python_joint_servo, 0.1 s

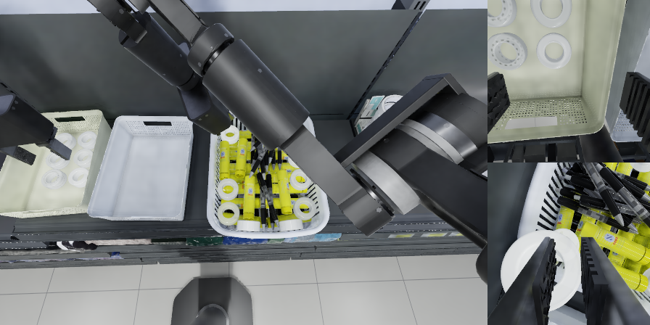R joints -35 96 45 -72 8 120 108, 569 -152 163, 22 -37 -90, -94 -34 -9, 15. L joints -123 -87 137 -106 -35 118 -65, 490 215 135, -1 -12 -99, 7 -99 12, 72. Camera 256 -177 554, 45 -3 -89, -3 -100 2
right.servo_j([-0.613, 1.673, 0.785, -1.251, 0.136, 2.096, 1.894])
right.gripper.move(0.015)
left.servo_j([-2.139, -1.512, 2.384, -1.847, -0.614, 2.058, -1.133])
left.gripper.move(0.072)

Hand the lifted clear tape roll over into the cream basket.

right.servo_j([-0.690, 1.597, 0.928, -1.464, 0.277, 2.074, 1.931])
right.gripper.move(0.000)
left.servo_j([-2.095, -1.507, 2.193, -1.937, -0.745, 1.960, -1.065])
